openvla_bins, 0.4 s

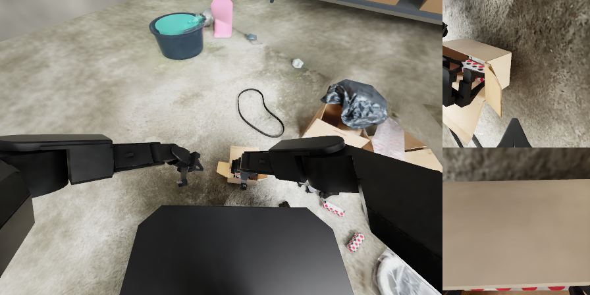R 118 122 783, 5 34 94, -99 -11 9, 83. L -89 96 665, 59 44 67, -80 28 52, 0. Base. Camera 774, -2 -52 -86

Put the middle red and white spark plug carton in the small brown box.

128 132 133 128 128 128 207 128 128 128 128 128 128 0 128 128 128
